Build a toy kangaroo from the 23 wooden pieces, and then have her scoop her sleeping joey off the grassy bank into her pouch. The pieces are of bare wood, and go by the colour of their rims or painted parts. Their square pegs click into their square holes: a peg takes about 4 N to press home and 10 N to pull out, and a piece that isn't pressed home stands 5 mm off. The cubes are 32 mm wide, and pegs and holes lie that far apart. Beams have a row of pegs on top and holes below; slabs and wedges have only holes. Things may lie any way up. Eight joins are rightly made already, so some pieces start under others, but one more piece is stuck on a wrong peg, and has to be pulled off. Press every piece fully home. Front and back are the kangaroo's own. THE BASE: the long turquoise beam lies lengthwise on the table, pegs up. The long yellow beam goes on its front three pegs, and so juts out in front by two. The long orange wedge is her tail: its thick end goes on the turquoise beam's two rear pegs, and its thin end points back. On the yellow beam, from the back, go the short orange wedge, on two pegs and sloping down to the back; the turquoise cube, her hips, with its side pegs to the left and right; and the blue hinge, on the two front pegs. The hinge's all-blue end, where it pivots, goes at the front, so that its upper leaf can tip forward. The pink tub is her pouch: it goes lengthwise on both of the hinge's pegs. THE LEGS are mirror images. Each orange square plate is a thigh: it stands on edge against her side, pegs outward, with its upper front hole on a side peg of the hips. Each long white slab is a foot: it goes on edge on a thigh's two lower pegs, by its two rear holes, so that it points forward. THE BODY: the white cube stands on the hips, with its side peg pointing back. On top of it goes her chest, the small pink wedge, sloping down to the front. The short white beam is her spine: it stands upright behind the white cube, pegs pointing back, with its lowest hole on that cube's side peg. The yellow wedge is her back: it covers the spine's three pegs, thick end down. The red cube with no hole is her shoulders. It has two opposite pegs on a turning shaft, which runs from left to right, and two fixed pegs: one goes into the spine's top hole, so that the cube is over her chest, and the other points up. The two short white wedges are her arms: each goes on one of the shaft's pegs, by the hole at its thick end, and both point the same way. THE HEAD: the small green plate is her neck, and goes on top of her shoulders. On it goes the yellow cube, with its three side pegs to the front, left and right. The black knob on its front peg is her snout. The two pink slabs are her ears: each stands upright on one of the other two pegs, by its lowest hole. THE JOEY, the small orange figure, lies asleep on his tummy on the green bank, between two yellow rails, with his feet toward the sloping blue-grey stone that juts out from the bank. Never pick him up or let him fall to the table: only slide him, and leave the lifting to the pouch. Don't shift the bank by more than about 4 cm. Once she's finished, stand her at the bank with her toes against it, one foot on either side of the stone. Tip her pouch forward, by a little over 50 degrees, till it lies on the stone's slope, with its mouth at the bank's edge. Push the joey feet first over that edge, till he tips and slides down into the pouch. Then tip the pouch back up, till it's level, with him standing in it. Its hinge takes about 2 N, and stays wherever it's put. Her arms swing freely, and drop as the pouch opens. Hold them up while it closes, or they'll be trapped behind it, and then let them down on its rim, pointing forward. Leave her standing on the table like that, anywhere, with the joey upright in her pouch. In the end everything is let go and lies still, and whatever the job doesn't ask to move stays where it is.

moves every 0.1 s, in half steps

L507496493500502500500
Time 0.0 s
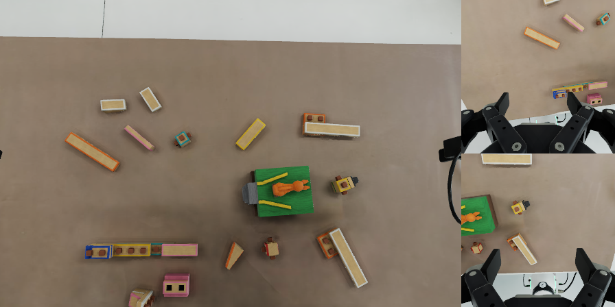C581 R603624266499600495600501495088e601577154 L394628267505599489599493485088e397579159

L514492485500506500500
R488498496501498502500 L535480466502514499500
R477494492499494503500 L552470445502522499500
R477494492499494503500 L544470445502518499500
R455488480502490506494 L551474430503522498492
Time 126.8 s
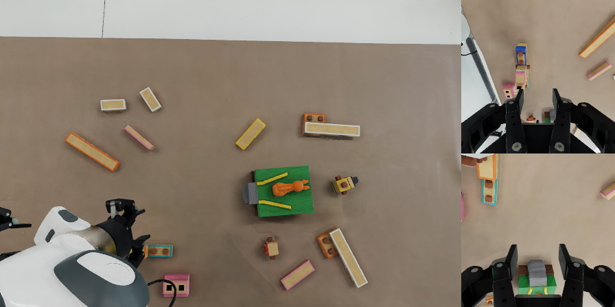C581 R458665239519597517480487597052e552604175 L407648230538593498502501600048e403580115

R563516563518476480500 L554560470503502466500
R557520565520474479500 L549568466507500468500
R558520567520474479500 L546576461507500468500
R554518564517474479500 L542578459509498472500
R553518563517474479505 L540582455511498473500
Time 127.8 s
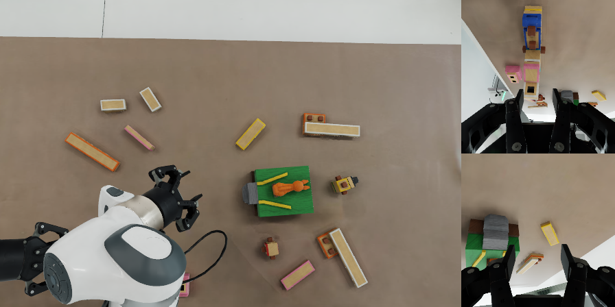C581 R483673260541583537454483587057e559599176 L423673219567574494504504600048e400580114

R539512560514476478500 L526554470511496488500
R543522562513476476500 L520546476513496491500
R544528564513476476500 L515538483513496494500
R538528561511476478500 L509528489512496496500
R535538558510476479500 L505520494512496499500
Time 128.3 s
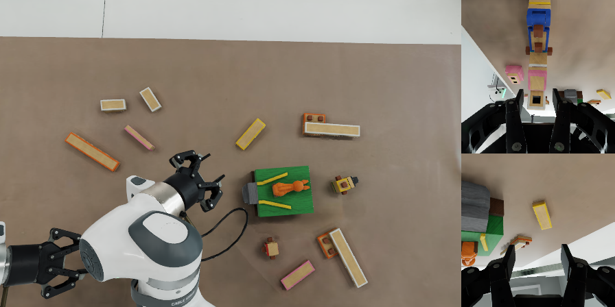C581 R496678271550573547443487581057e560599177 L427679216571570495504503600048e399580114

R532544556510476479500 L502514496510496500500
R526550555509478482500 L498510497510496500500
R523560554509480482500 L498510497510496500500
R518566553507480483500 L496510498510496500500
R514574556506480481500 L496510498510496500500
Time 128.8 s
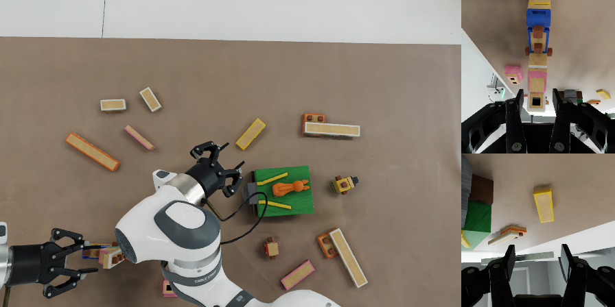C581 R508687280556563554436492576057e561600179 L427680216572570496503503600048e399580113

R496560544504484488500 L498506497510498500500
R493562546504484488500 L499502496508498502500
R493562549506484488500 L501496494
R495564552506482488500 L502496496
R491560547505484489500 L502496499e511502495
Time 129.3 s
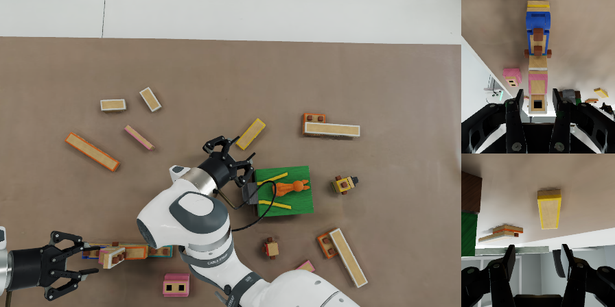C581 R516697286560556558432498573057e560603183 L427680215571570500502498600048e399581110

R488556542504486492500 Le511498505
R483546539504488495500
R478540535505488497500 L497504502
R474536533504488499500 L495504503
R473534531504488499500 L495502503
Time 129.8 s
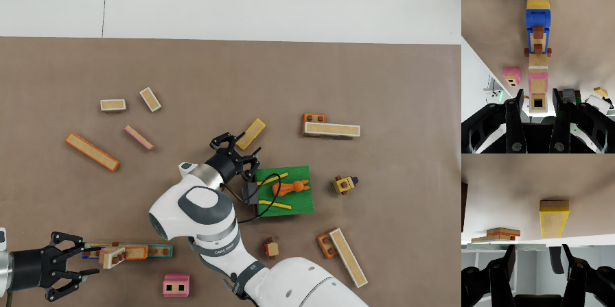C581 R520702290561552560429501571057e559606185 L427680215571570500502498600048e400582109

R473534528504490499500 L495502503
R473530524503490501500
R473530524504492502500
R475532524504492502500
R478534528504492502500
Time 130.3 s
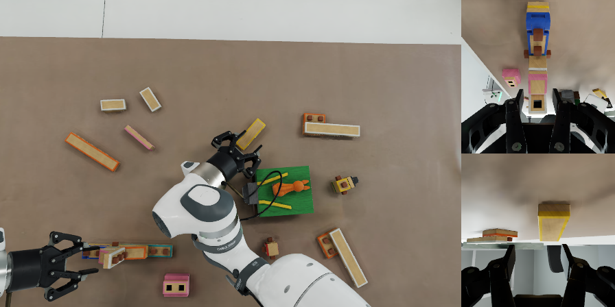C581 R521704292561550561428502570057e559607186 L427680215571571501501498600048e400582109

R478532525504492502500
R476530522502494503500
R474526518502494503500
R473524517502494503500
R471524515502494503500
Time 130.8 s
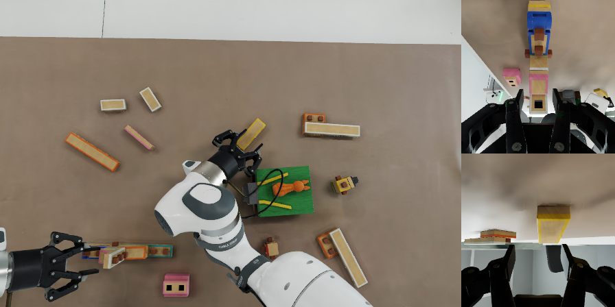C581 R521705293561550562428502569057e559608187 L427681215571570500502498600048e400582110

R471524515502494503500
R471522515502496503500
R473514514
R477504509
R482496505
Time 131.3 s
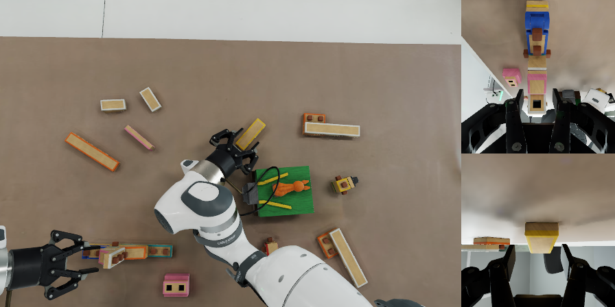C581 R518709295559550563426501568057e558611188 L427680215571570499502499600048e400581111

R491494501
R499492498
R503496498
R505498497
R507498495
R507498495
R507498495
R507498495
R504498495
R504498495
R504498495
R502498496
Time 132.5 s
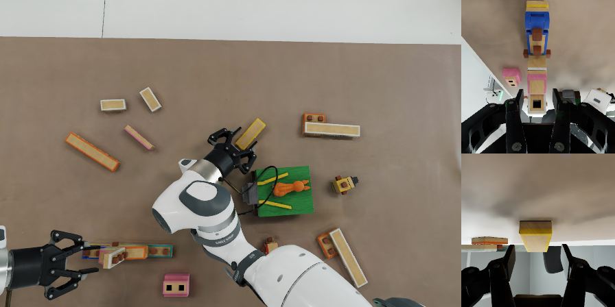C581 R518708295559550563427501568057e557611188 L427680215571570499502499600048e400581111

R502498496
R501496497
R501496497
R501496497
R504498502 L505504497
R509502506 L510508498500502500500
R512506511 L519518496
R515508514 L527526496
R514510517 L531532496
R510510515 L526530499
R505510514 L523532501
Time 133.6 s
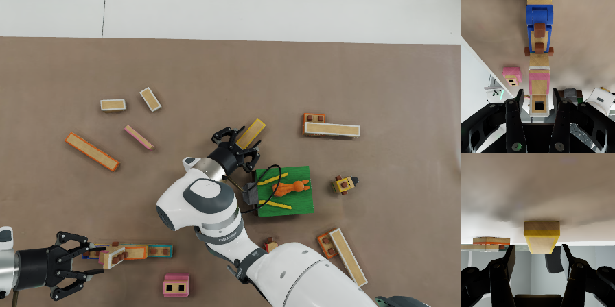C581 R520709296560550562427502569057e558611189 L430682214572569499503499600048e400581111

R501512512 L522532504
R499512513 L522532504
R499512513 L522534504
R499512513 L518530505
R496512512 L518530505
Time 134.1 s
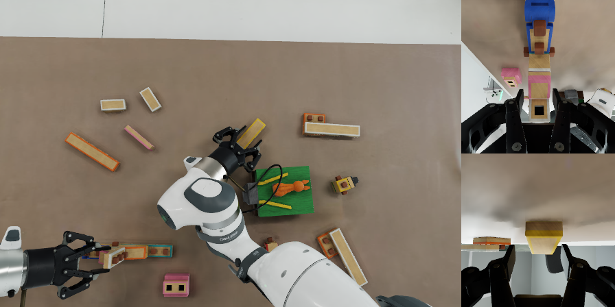C581 R521709297560550562427502569057e558611189 L432684214572569499503499600048e400581112

R496512512 L517528503
R497510509 L515526504
R497508507 L512524504
R496506505 L509520503
R497506502 L508520504
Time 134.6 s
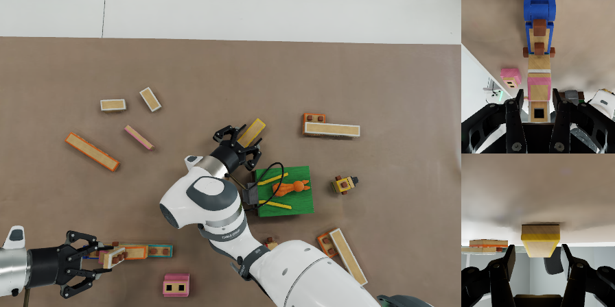C581 R521710298559551563426501568057e559611190 L433685215572569499503499600048e400580113

R497504502 L508520504
R497502502 L508518502
R497500502 L506512501
R497498502 L503506501
R497498502
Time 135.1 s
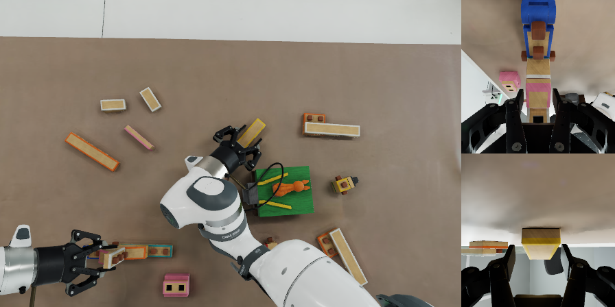C581 R521711298559551563426501568057e558612190 L434688215571570499503499600048e399580114

R497498502
R497498502 L498496501
L498496501
L498496501
L498496501
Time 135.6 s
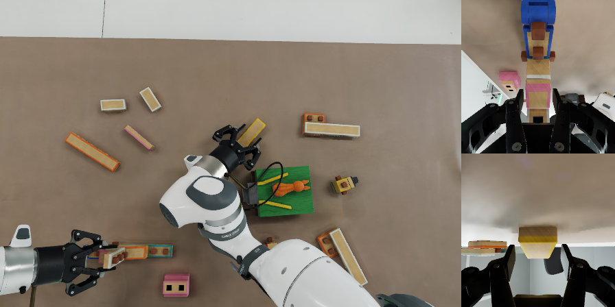C581 R521710298559551563426500568057e558612190 L434688215571570499503499600048e399580115

L498496501
L498496501
L498496501
L498496501
L498496501
L498496501
L498496501
L498496501
hold
R502498499500500500460 L500498500500500500460
R502498499500500500460 L499498498500500500460
R502498499500500500460 L499498498500500500460
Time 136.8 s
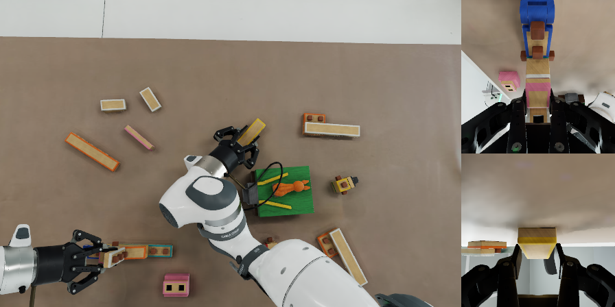C581 R520710298559550563426500568037e558612190 L434688215571570499503499600032e399580115

R502500499500500500460 L499498498500500500468
R501500497500500500469 L499498498500500500468
R501500497500500500469 L499498498500500500468
R502500499500500500469
R502500499
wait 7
R501492497
R501484497
R497464495
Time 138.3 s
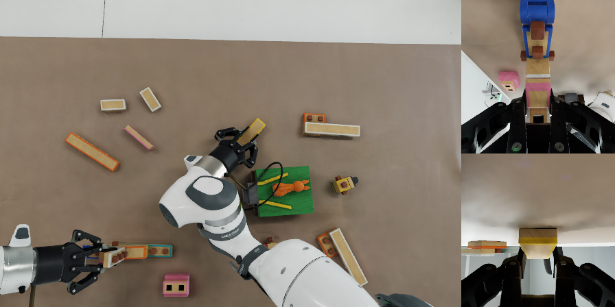C581 R521710298559550563426500568032e558612189 L434688215571570499503499600032e399580114

R494442492499500503490
R480420475498502511490
R468406457494502519490
R450402425488506532490
R440406403484508540490
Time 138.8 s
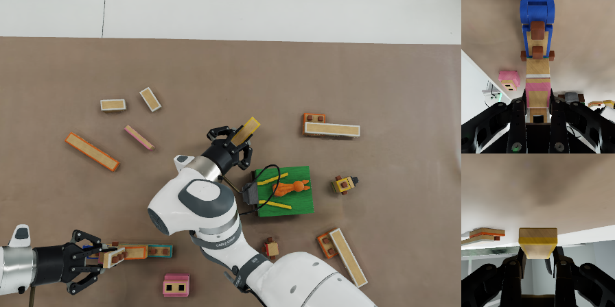C581 R514698295554555563428492569032e560606185 L434687215571570499503498600032e399580114

R435412392481508547490
R434420390482508551490
R440440400482510551490
R448454407482512551490
R464474430487510541490
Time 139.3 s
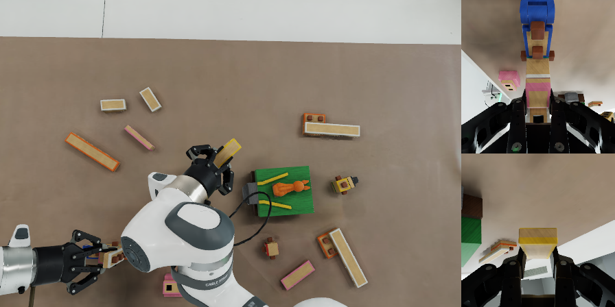C581 R500684278540574555436480574032e566595176 L434687215571570499503498600032e399580114

R462484431486512544490
R457492428484514547490
R449492419480516553490
R443484415480516553490
R444478412480518553490
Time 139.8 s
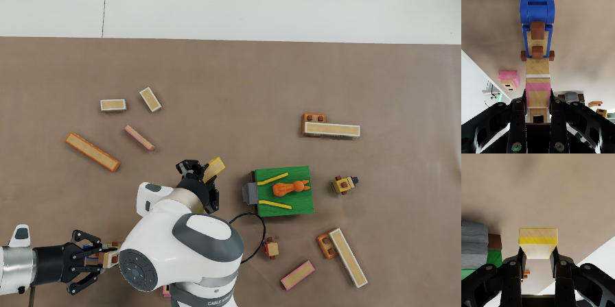C581 R489684266522587544449471581032e570590172 L434687215571570499503498600032e399580114

R444476412479520554490
R444478412478520552490
R445478414478520552490
R446476416477522550490
R446476416475522549490
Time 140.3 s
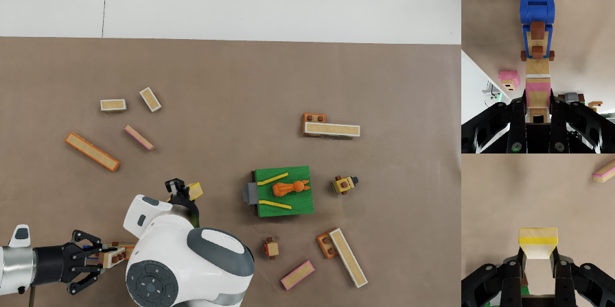C581 R477682251498595530467471590032e574586168 L434687215571570499503498600032e399580114

R445474417475522549490
R445474417474524547490
R446480418475522544490
R446484418475522542490
R457486435480518534490
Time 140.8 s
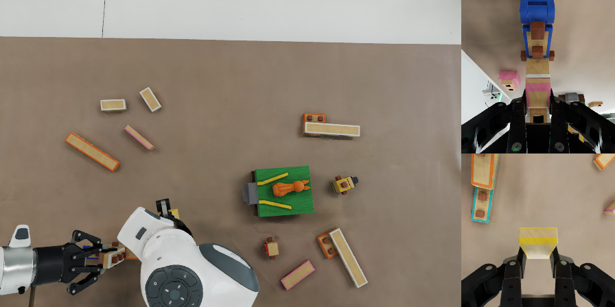C581 R464681236476596516484480597032e576584165 L434687215571570499503499600032e399580114

R458494436481518533490
R454498434480518531490
R452500431480518531490
R450504432481518528490
R452506438482516527490
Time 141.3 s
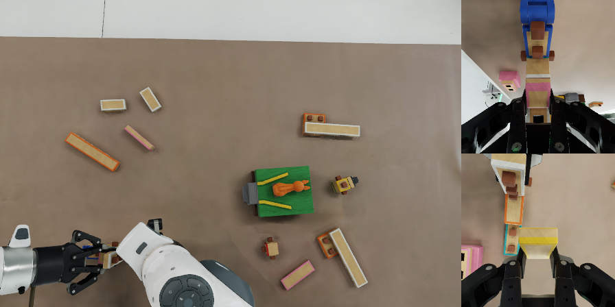C581 R455684224461592507494490599032e576584163 L434687215571570499503499600032e399580114

R456506448483516524490
R465504463485512520490
R468508476488512518490
R470510484490510517490
R472510488490510514490
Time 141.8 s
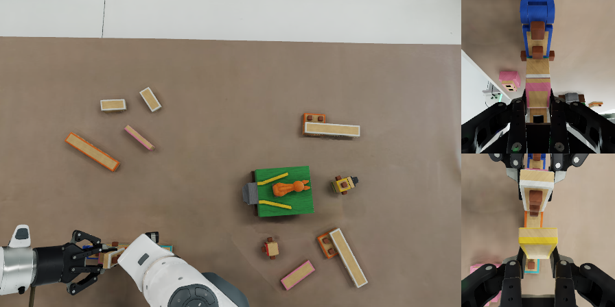C581 R450687216454589503499496600032e575584164 L434687215571570499503499600032e399580114

R473510489490508514490
R478502493491508511490
R479502498494506509490
R480502502496506508490
R481500504497506509490
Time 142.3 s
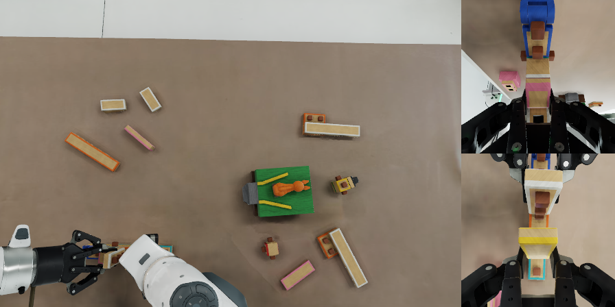C581 R449690215453588502500498600032e574585165 L434687215571570499503499600032e399580114

R476498504497506509490
R475496503496506508490
R474494501497506507490
R475490503497504507490
R475488505497504507490
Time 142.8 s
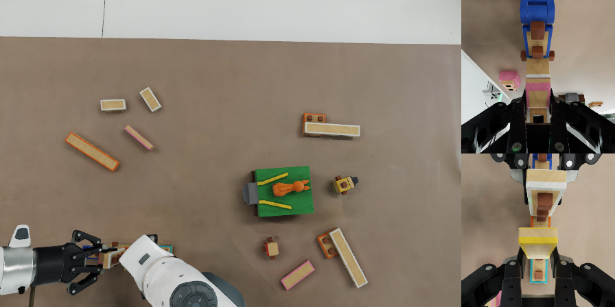C581 R448691214452588501501499600032e573586166 L434687215571570499503499600032e399580114

R477488509497504507490
R478488510497504507490
R480488509497504507490
R480488509497504507490
R481490508499504506490
R486494505498504504490
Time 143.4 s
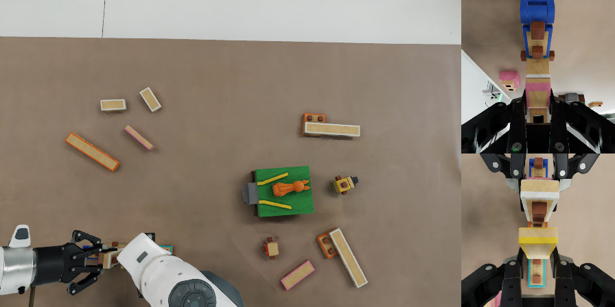C581 R446690215450587502502499600032e573586167 L434687215571570499503499600032e399580114

R490496500
R495498496
R498498497
hold
hold
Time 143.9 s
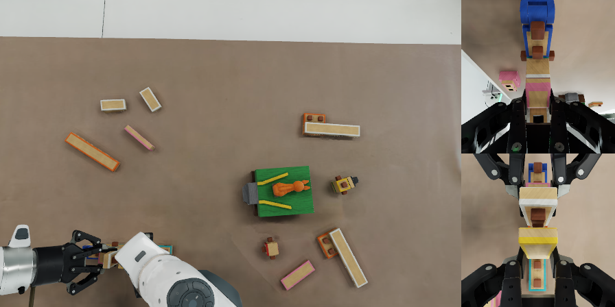C581 R445689215450586501503500600032e572587167 L434687215571570499503499600032e399580114

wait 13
R502498499
R499498498499500503490
R496498498
R494498499
R493500497
R493500497
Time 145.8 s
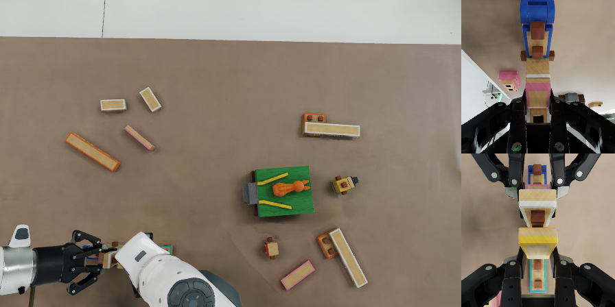C581 R444689215449586501504501600032e572587167 L434687215571570499503499600032e399580114

R494500499
R494502499
R496502501
R496502501
R496502501
R496502501
R497502502
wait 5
R497502499
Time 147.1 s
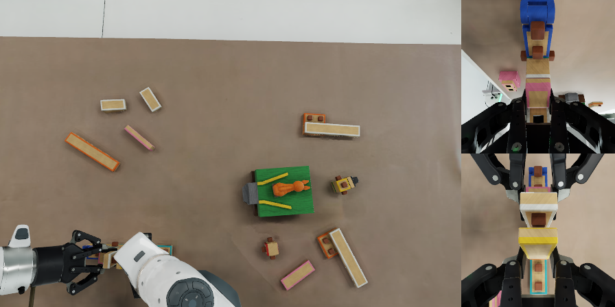C581 R443689215449586501504501600032e572587168 L434687215571570499503499600032e399580114

R497502499
R497500499
R496500501
R496500501
R496500501
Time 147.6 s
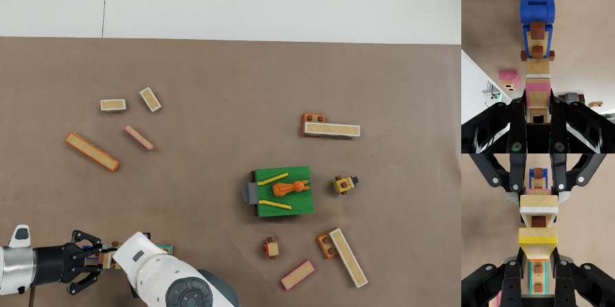C581 R443689215448586501503501600032e571588168 L434687215571570499503499600032e399580114

R493502500
R493502500
R490502500
R490502500
R493502500
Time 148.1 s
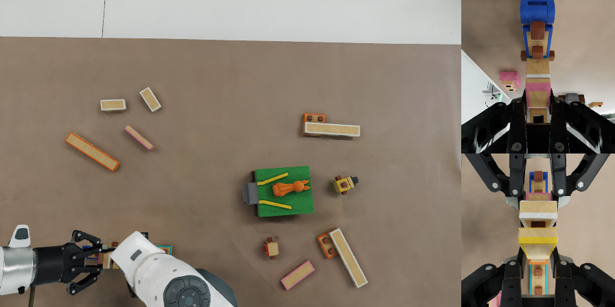C581 R441689215448585500503501600032e571588169 L434687215571571499503499600032e399580114

R496502501
hold
hold
hold
hold
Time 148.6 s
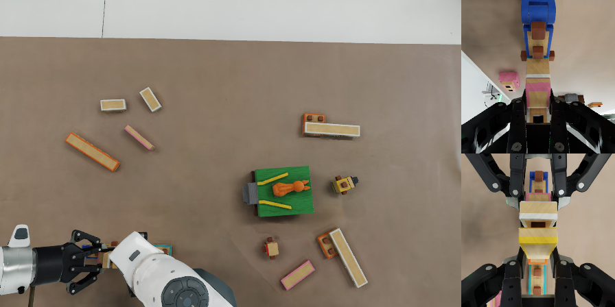C581 R441689215448585501503500600031e570588169 L434687215571571499503498600032e399580114

hold
L504500499
L504500499
R493500497 L508498497
R488498496499500503490 L514498495498502497490
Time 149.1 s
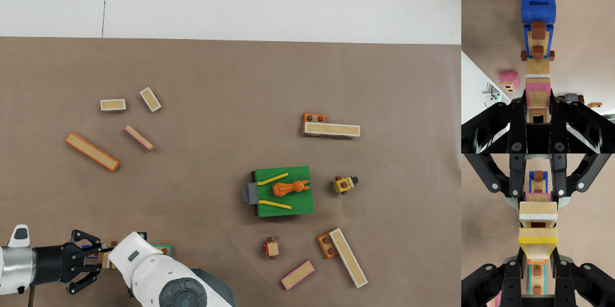C581 R441689216449586501503500600031e570588169 L434688215571571499503498600032e399580114

R482496495 L518496495
R475494495 L524496493498504497490
R468492493500500507490 L530494491497506495490
R463492492498498508490 L536494489497506495490
R455490492500498510490 L541492489497508495490
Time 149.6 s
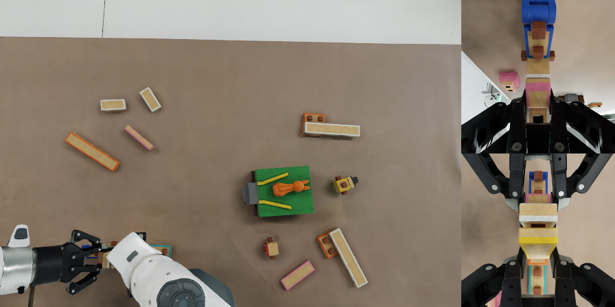C581 R440689216449586502503500600031e570589169 L434688215571571499503498600032e399580114

R450488491498498511490 L547492487495508493490
R447486490499498513490 L551490486495510493490
R444484490499498513490 L556490486495510493490
R447484490498498508490 L556490486495510493490
R447484490499498506490 L556490486495508493490
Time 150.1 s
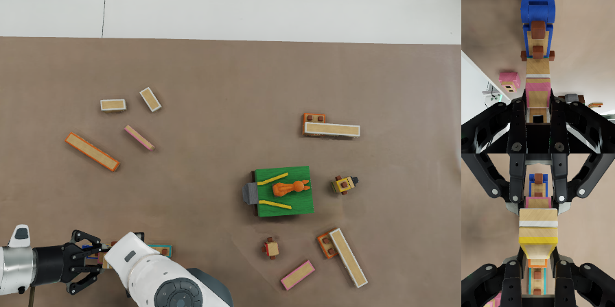C581 R440689215449586501502500600031e569589169 L434688215570571499503498600032e399580114

R448484492498496508490 L556490486495508493490
R448484492499492513490 L556490486495508493490
R447484490499494520490 L556490486495510493490
R447486490500496524490 L556490486495510493490
R447486490500500524490 L556490486495510493490e506498505
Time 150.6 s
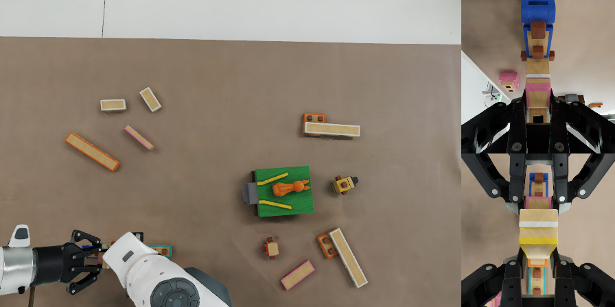C581 R440689215450587501502500600031e569589169 L434688215570571499503498600032e399580114

R447486490499504523490 L556490486495510493490e507498507
R449484489497506517490 L556490486495510493490
R448484488498508511490 L556490486494508492490
R449482489496502508490 L557490485496508491490
R450482488496498505490 L557490485495508489490
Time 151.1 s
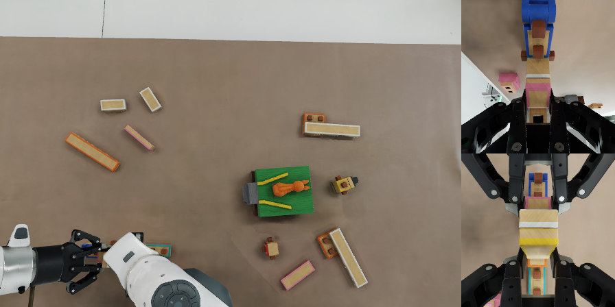C581 R439690216450587502503499600031e569589169 L433688215570572499503498600032e400580114

R462486490497498507490 L547490487496508491490
R470488492498498508490 L538492488496506491490
R477490494498500508490 L532494490497504492490
R478490493498500508490 L532494490497504492490
R484492494498500508490 L526494492497504492490
R489494495498500508490 L520496494498502494490
R495496496498500508490 L515496494498502494490
R501498497500500507490 L509498496498502494490
R503500498500500507490 L505498497
R503500498500500507490 L505498497
R504500499500500507490 L506498498e512498506
